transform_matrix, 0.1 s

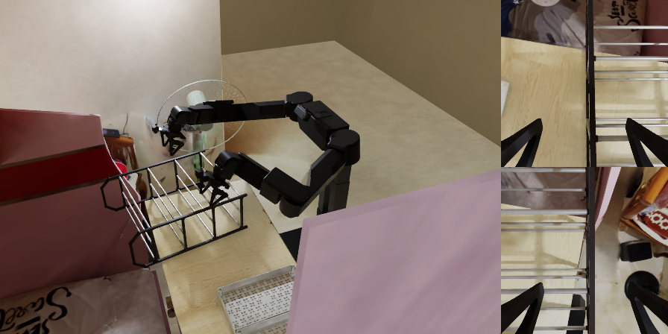R 766 -218 250, 40 6 -92, 15 -99 0, 88. L 709 183 246, 56 8 -82, 14 -99 -1, 87. Base. Camera 1068 1522 1331, -31 -77 -56, -93 37 0
right matrix: 0.906 0.149 0.397 0.766 0.135 -0.989 0.061 -0.218 0.402 -0.001 -0.916 0.250; gripper: 0.088
left matrix: 0.817 0.140 0.560 0.709 0.112 -0.990 0.083 0.183 0.566 -0.005 -0.824 0.246; gripper: 0.087
base: 0.000 0.000 0.000

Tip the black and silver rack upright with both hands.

right matrix: 0.894 0.146 0.423 0.780 0.134 -0.989 0.060 -0.225 0.427 0.003 -0.904 0.244; gripper: 0.070
left matrix: 0.859 0.135 0.494 0.722 0.111 -0.991 0.078 0.180 0.500 -0.013 -0.866 0.231; gripper: 0.070
